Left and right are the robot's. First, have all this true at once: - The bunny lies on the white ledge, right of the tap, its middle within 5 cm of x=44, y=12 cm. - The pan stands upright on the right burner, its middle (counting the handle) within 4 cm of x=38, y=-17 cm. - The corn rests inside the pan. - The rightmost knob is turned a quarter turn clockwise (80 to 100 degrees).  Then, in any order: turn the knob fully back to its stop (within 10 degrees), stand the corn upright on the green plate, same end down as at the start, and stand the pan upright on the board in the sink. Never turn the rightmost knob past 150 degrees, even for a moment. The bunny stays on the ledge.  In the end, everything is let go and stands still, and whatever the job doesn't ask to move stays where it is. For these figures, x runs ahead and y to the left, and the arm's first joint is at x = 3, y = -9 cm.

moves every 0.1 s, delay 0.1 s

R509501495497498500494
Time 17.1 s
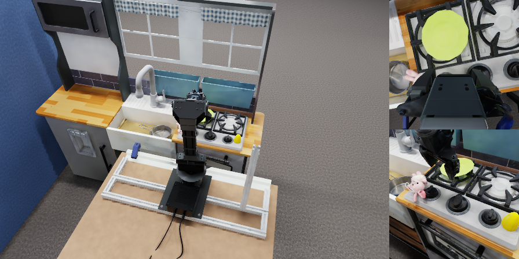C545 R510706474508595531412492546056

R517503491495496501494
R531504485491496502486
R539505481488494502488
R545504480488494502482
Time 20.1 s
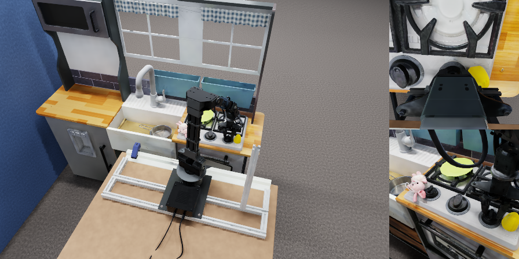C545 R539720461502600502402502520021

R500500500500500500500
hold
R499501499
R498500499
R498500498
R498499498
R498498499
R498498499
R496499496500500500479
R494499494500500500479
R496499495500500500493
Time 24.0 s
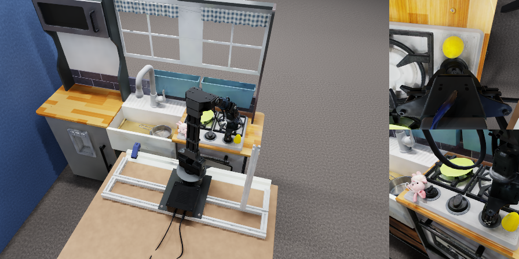C545 R538720459501600500519500598027

hold
R501487500
R501472500
R497464504502495498500
R494461507504491497500
R481475512506475495507
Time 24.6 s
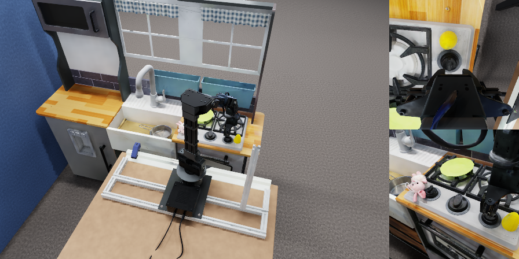C545 R536711458499600498518502598027

R468489517508459493507
R460497518507455493508
R459500515506456492505
R459500516507455492508
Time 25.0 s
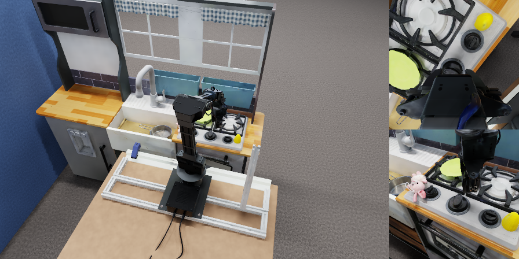C545 R523705465504599510463493593037

R459500515507454493506
R459501515507455493508
R458501515507455493506
R458501515507455493508
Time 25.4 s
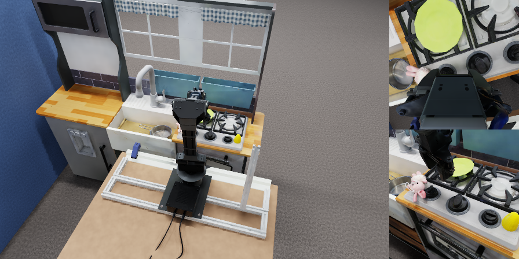C545 R506706471504597523413492549046

R458501515507456493506
R466501512505465494505
R474501510504474496500
R487503506502486498500
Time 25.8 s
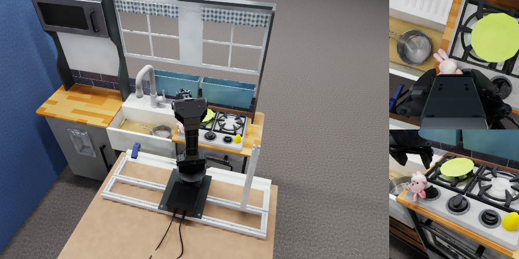C545 R492706476498595531400500493054

R495501504501496500500
R498500504
R498500504
R498500503
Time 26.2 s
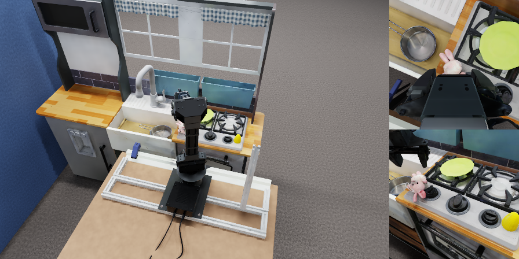C545 R490706476496595532401501485055

R499500503
R499500503
R499500502
hold
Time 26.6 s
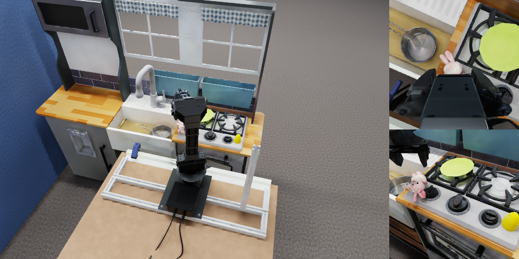C545 R490706477496595532401501485055

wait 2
R500511501
R500522501
R501531498
R502535496
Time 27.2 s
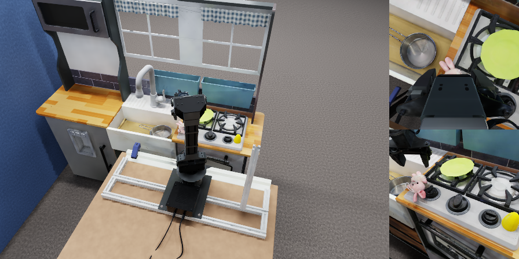C545 R489710480495593536401501485055

R502529495497500499500
R502522494497501499500
R501513495498501500460
R502507495498500500460
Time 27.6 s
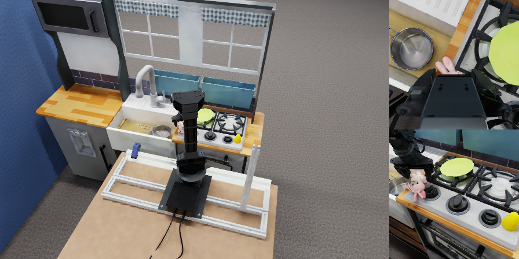C545 R489719480495594535401501484048

R501504495498500500471
R501503495498500500485
R502503495498501500485
R502503495498501499485
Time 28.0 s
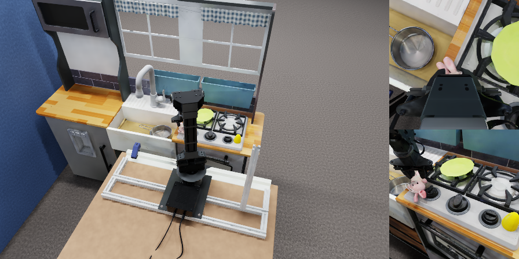C545 R489720480495594535401501484027

R501490496
R501477497
R501471500
R501469504503500500490
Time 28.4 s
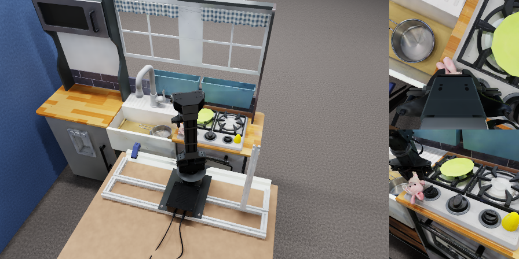C545 R489718477495596529401500484027

R501478505504500500490
R501488505503500500490
R501494504
R501494504
